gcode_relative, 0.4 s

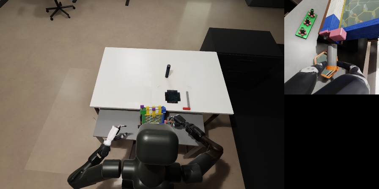R 444 -175 -14, 3 67 -74, 88 34 35, 19, tips -10 89 172, -11 129 185, -17 88 124, -37 96 123, -56 103 119. L 281 184 178, 36 -91 -21, 77 16 62, 44, tips -11 89 166, -12 156 169, 6 108 114, 22 106 114, 43 109 112. Camera -90 49 1281, 53 3 -85, 6 -100 1

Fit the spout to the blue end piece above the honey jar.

T1 G91 G1 X-1.3 Y9.6 Z1.7 A-0.1 B-0.4 C-0.7 S0.0
T2 G91 G1 X0.0 Y0.0 Z0.0 A0.0 B0.0 C0.0 S49.7
